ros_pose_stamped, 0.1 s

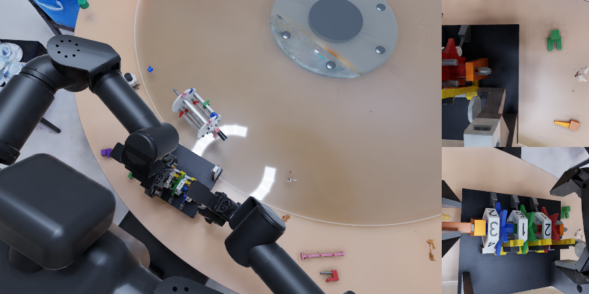R 212 -134 143, -4 49 -87, 100 2 -4, 28. L 218 24 138, 12 0 -99, 99 0 12, 100. Camera 162 -221 1010, 26 16 -95, 52 -85 0
right_pose: {position: {x: 0.2118, y: -0.1343, z: 0.1433}, orientation: {x: -0.680, y: -0.689, z: -0.164, w: 0.192}}
right_gripper: {position: 0.0277}
left_pose: {position: {x: 0.2178, y: 0.0243, z: 0.1381}, orientation: {x: 0.705, y: 0.706, z: 0.042, w: 0.043}}
left_gripper: {position: 0.0999}

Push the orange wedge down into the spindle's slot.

right_pose: {position: {x: 0.2198, y: -0.1389, z: 0.1424}, orientation: {x: -0.683, y: -0.687, z: -0.168, w: 0.180}}
left_pose: {position: {x: 0.2176, y: 0.0245, z: 0.1379}, orientation: {x: 0.705, y: 0.706, z: 0.042, w: 0.044}}
left_gripper: {position: 0.0998}
